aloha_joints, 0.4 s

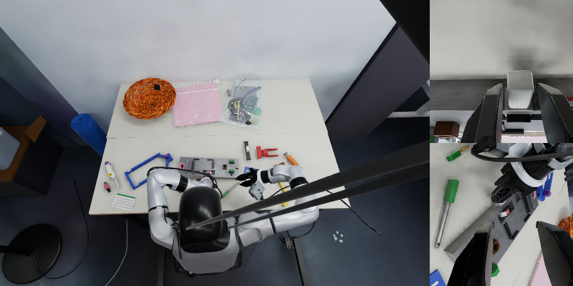R joints -69 -100 76 1 4 -69 25, 205 -137 165, 8 81 -58, 37 52 77, 32. L joints -97 28 -108 -18 38 18 -60, 265 -2 25, 48 -5 -88, 10 100 0, 24. Camera -104 -33 1046, 49 -1 -87, -5 -100 -2
[-1.686, 0.483, -1.882, -0.316, 0.659, 0.313, -1.041, 0.30, -1.198, -1.749, 1.335, 0.018, 0.070, -1.211, 0.433, 0.39]

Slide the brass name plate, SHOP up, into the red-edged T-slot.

[-1.785, 0.628, -1.786, -0.553, 0.588, 0.355, -1.146, 0.29, -1.198, -1.749, 1.335, 0.018, 0.070, -1.211, 0.433, 0.38]
